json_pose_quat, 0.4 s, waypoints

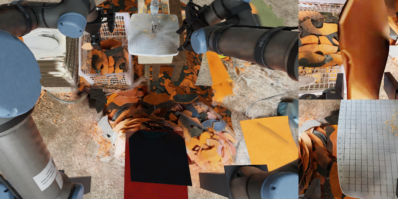R 605 -158 58, 1 56 -83, 100 -3 0, 87. L 618 200 31, 0 0 -100, -100 -9 0, 48. Camera 74 -9 758, 35 -2 -94, -2 -100 1
{"right": {"position": [0.605, -0.158, 0.058], "rotation": [0.205, -0.685, -0.667, -0.209], "gripper": 0.087}, "left": {"position": [0.618, 0.200, 0.031], "rotation": [0.001, 0.737, -0.676, -0.001], "gripper": 0.048}}

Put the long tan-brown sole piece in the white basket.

{"right": {"position": [0.604, -0.158, 0.058]}, "left": {"position": [0.606, 0.249, 0.031], "rotation": [0.000, 0.750, -0.662, -0.001], "gripper": 0.038}}
